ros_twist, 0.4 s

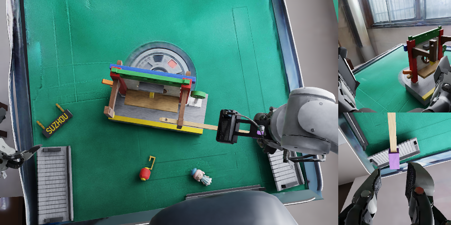R 290 -194 300, 5 6 -100, 95 -30 3, 35. L 373 355 306, 58 -75 31, -75 -64 -15, 109. Camera 216 33 1147, 17 -2 -98, -13 -99 0

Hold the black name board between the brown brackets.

right_twist: {linear: {x: 0.117, y: 0.064, z: 0.020}, angular: {x: 0.47, y: -0.17, z: -0.08}}
right_gripper: {position: 0.035}
left_twist: {linear: {x: 0.001, y: 0.003, z: -0.018}, angular: {x: -0.47, y: 0.54, z: 0.38}}
left_gripper: {position: 0.050}
